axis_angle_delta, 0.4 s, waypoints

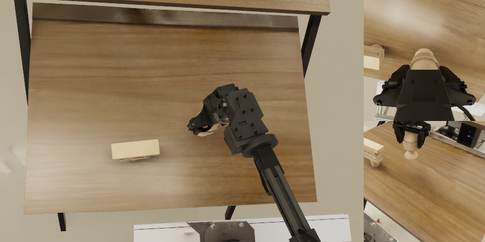R 273 61 134, -1 0 -100, 26 -96 0, 46. Camera 157 245 777, 18 -20 -96, -7 -98 19

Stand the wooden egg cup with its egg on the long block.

position: -2.7 8.6 2.3; rotation: 0.00 0.00 1.00 18.1; gripper: 3.6
